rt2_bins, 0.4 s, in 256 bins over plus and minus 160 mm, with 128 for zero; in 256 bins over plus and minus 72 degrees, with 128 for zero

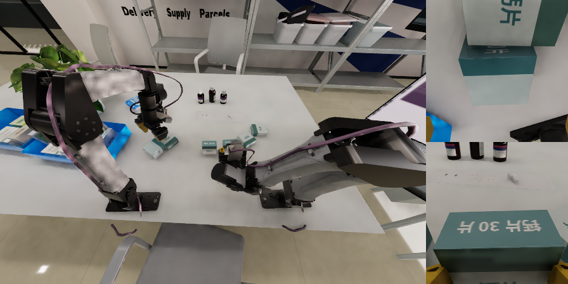R 202 -97 77, 97 0 -24, 2 -100 6, 63. L 268 268 108, -27 19 -95, -58 -81 0, 94. Camera -89 -3 547, 58 -2 -82, -2 -100 1

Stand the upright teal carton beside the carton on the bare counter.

0 130 134 129 133 125 126 104 130 129 121 126 124 128 0
